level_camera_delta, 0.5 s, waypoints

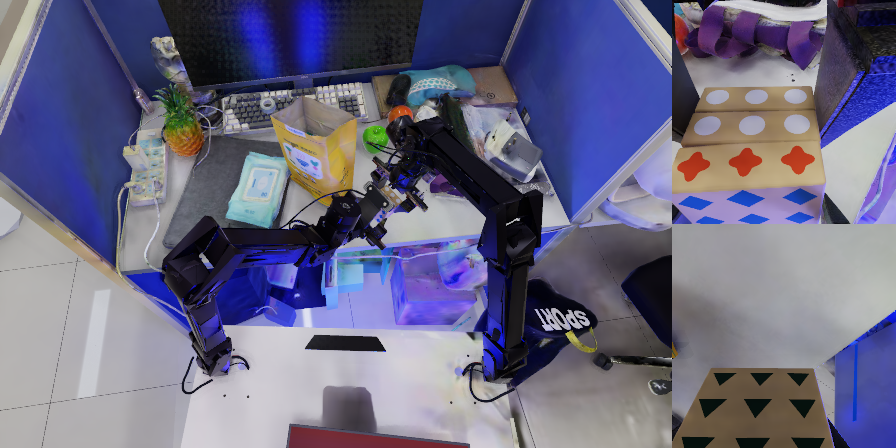R 117 829 532, -25 97 2, 66 18 -73, 57. L 86 829 503, 59 47 66, 65 20 -73, 57. Camera 949, -1 87 49, 100 1 0

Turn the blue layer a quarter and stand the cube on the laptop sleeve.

R499499500500500500523 L497502500498498501459
